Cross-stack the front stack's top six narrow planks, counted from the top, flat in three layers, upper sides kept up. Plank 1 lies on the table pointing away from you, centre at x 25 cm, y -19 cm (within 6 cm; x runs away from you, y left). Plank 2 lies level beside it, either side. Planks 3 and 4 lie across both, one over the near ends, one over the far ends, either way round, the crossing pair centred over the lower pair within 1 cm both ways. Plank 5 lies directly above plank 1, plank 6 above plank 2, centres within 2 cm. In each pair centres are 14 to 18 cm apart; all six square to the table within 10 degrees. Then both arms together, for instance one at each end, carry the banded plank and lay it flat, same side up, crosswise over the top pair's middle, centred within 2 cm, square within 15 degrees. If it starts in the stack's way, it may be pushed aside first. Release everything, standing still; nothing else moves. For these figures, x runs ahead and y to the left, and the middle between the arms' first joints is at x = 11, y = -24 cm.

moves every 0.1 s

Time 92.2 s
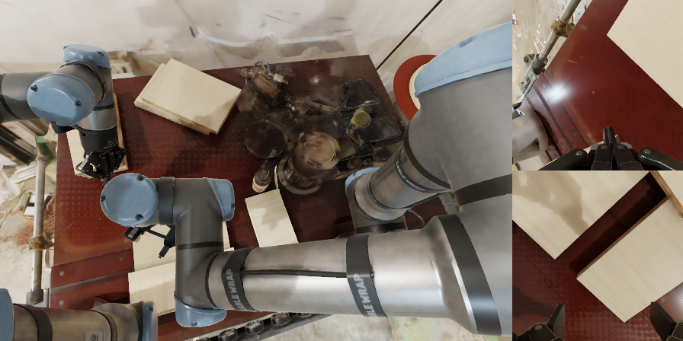C569 R447665279484598509453500412088 L414661296488580442538558572000

R488498523500492500500 L484497513500492500500
R488498523500492500500 L484497513501491500500
R488498523500492500500 L484497513501491500500
R489498523500491500500 L484497513501491500500
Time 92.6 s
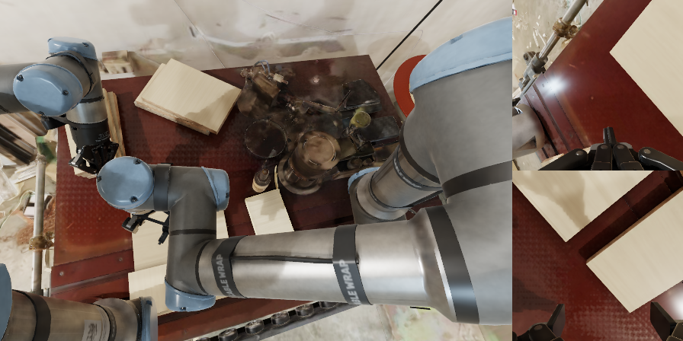C569 R444665284483598508459500409088 L411660299492581441533558575000

R489499522500492500500 L485497513500492500500
R489499522500492500500 L485497513500492500500
R489499522500492500500 L486497513500492500500
R488499523500492500500 L486497513500492500500
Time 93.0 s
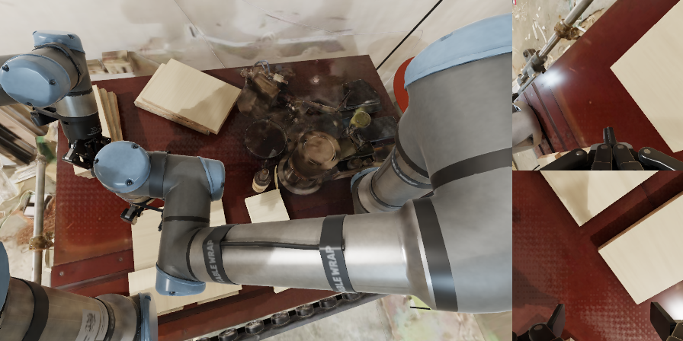C569 R442664289482598507465500406088 L407660302496581441529558576000

R488499523500492500500 L486497513500492500500
R488499523500492500500 L485497513500492500500
R488499523500492500500 L485497513500492500500
R488499523500492500500 L485497513500492500500
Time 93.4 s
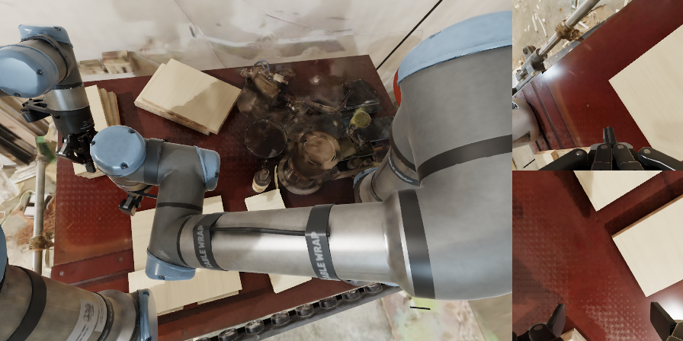C569 R438664295482598506472500404088 L404660305500580441523558578000

R488499522500492500500 L486497512500492500500
R488499522500492500500 L486497512500492500500
R488499522500492500500 L486497512500492500500
R488499522500492500500 L486497512500492500500
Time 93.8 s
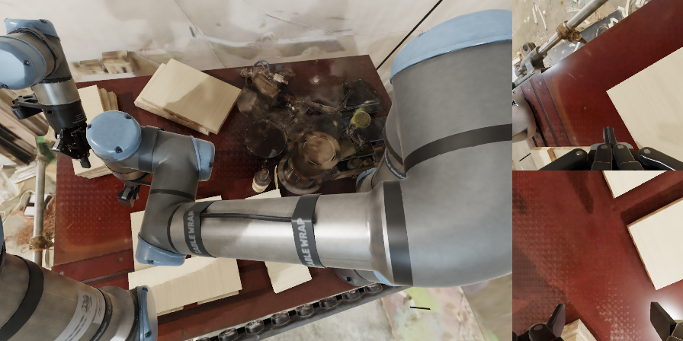C569 R436664300481598505478500402088 L400659308504580441518558580000

R488499523500492500500 L486497512501492500500
R488499523500492500500 L486497513501492500500
R488499523500492500500 L486497513501492500500
R488499523500492500500 L486497513500492500500
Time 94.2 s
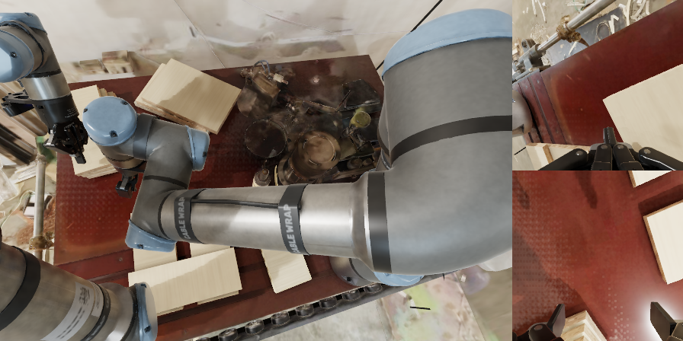C569 R433663305481598503485500401088 L397659311508581442513557581000

R488500522500493500500 L487497512500492500500
R488500522500493500500 L487498512500492500500
R488500522500493500500 L488498512500492500500
R488500522500492500500 L487498512500492500500
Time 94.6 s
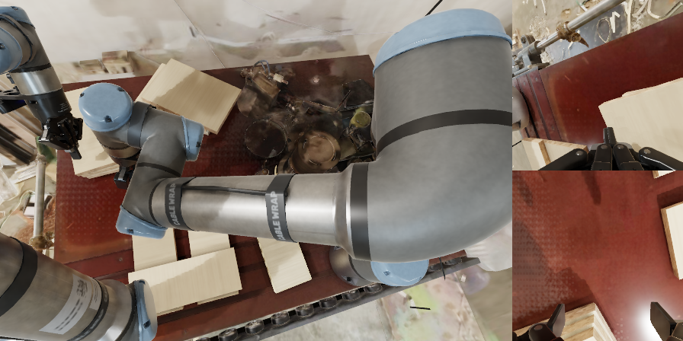C569 R430663310481598502491500400088 L394658313512581442507557581000

R488499522500492499500 L487497512500492500500
R488499523500492499500 L487497512500492500500
R487499523500492499500 L487497512500492500500
R487499523500492500500 L487497512500492500500
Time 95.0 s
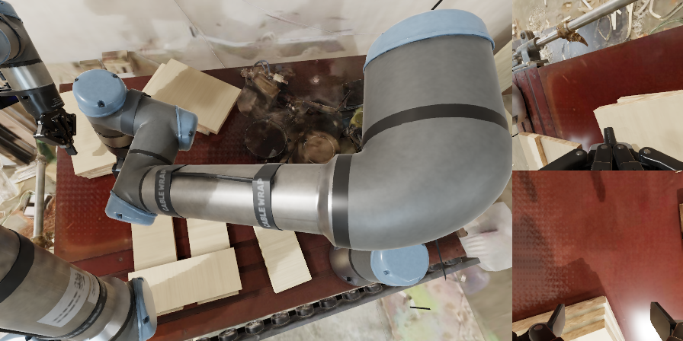C569 R427662315481598501498501400088 L390658316516581443502558582000

R488500522500493500500 L488498512500493500500
R488500522500493500500 L488498511500493500500
R488500522499493500500 L488498511500493500500
R487500522499492500500 L488498512500492500500
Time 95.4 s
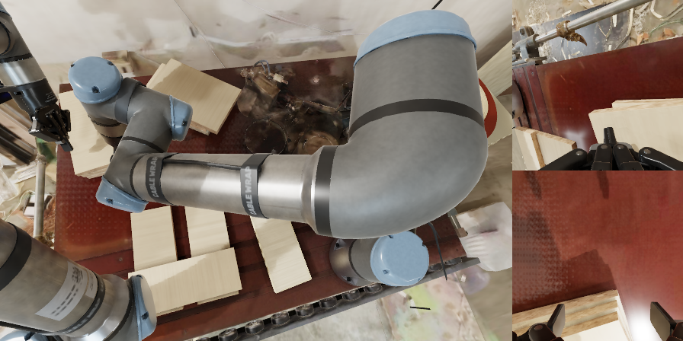C569 R425662319481598500503501400088 L388658318519580444498558582000

R487500522500492500500 L488497512500492500500
R487500522500492500500 L488497512500492500500
R487500522500492500500 L488497512501492500500
R487500523500492500500 L488498512501492500500
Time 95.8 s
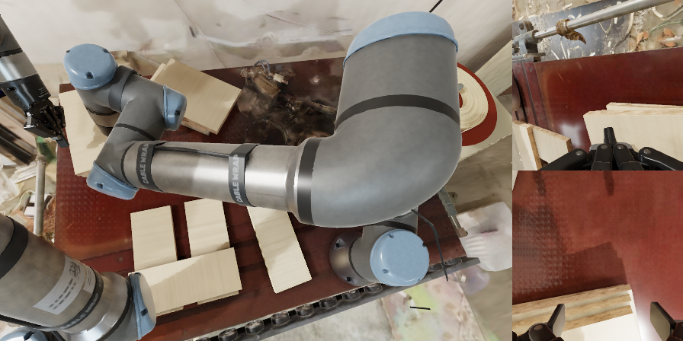C569 R421662325481598498511500401088 L385657321523581445492558581000

R488500522500493500500 L488498511501493500500
R488500522500493500500 L488498511500493500500
R487500522500493500500 L489498511500493500500
R487500522500493500500 L489498512500492500500
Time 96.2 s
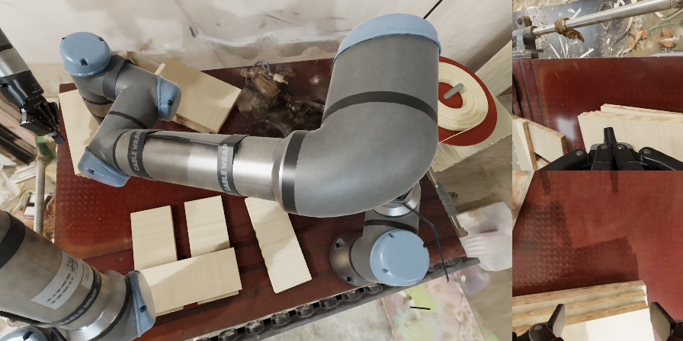C569 R418662330481598497516500401088 L382657324526581447487557581000

R487500522500492500500 L489498512500492500500
R487500522500492500500 L489497512500492500500
R487500522500492500500 L488497512500492500500
R487500522500493500500 L488497512500492500500
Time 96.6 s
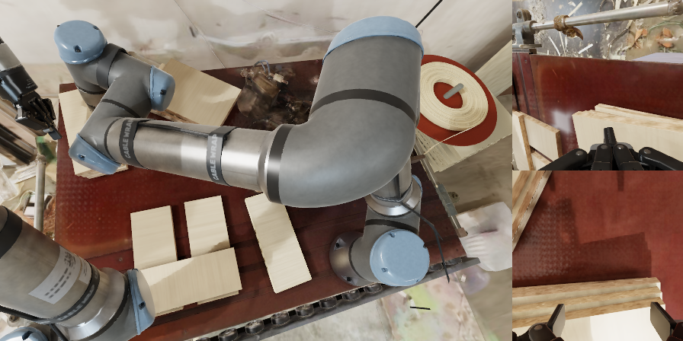C569 R415661335481598496523500403088 L379657327529581449482557580000

R487500521500493500500 L489498511500493500500
R488500520500493500500 L490498511500493500500
R489500519500494500500 L491498510500494500500
R490500517500494500500 L492498509500494500500
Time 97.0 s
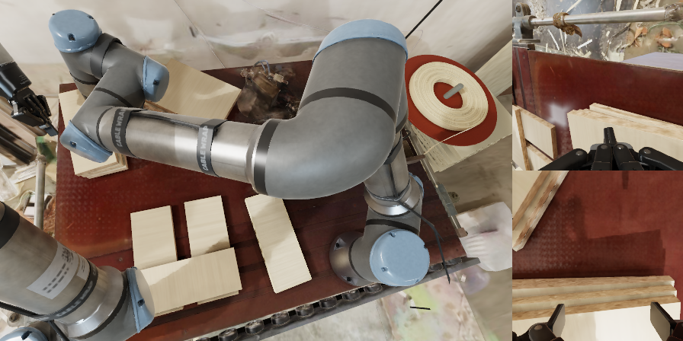C569 R412661339481598495528500404088 L377657329532581450478558579000

R490501516500495500500 L492498508500494500500
R491501515500495500500 L493498508500495500500
R492501513500496500500 L494498507500495500500
R493501512500496499500 L494498507500496500500
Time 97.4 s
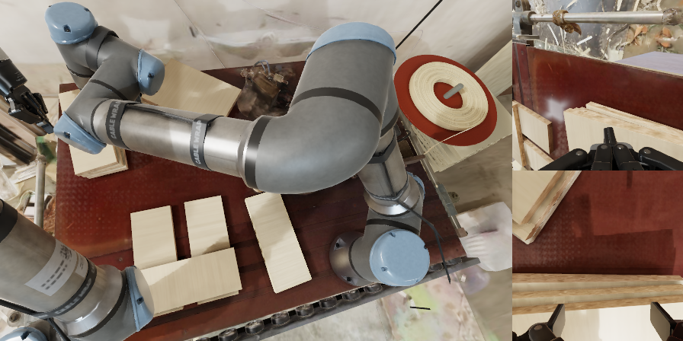C569 R410661342482598494532501405088 L375656331534581452474558577000

R494501511500496499500 L495498506500496500500
R494501510499497499500 L495498505500497500500
R495501509499497500500 L496499505
R496501508 L496499504500497500500
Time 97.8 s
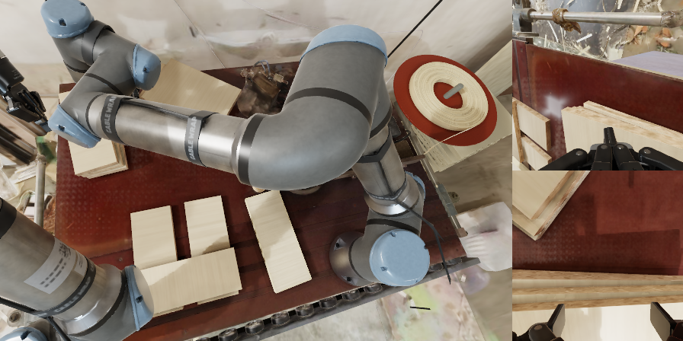C569 R408661344482598493535500406088 L374656332536580453472558577000

R496501508 L497499504
R496501507500498500500 L497498504
R497501507 L498498503
R497501506 L498498503500498500500
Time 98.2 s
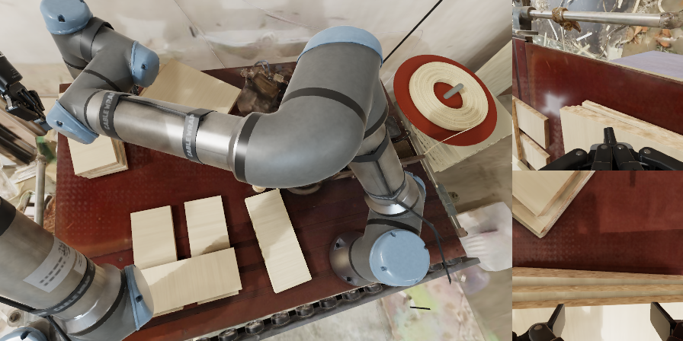C569 R407661346482598493536500407088 L373656333537580453471558576000

R497501506500498500500 L498499503
R498501505 L498499503
R498501505 L498499503
R498501505 L498499503501498500500
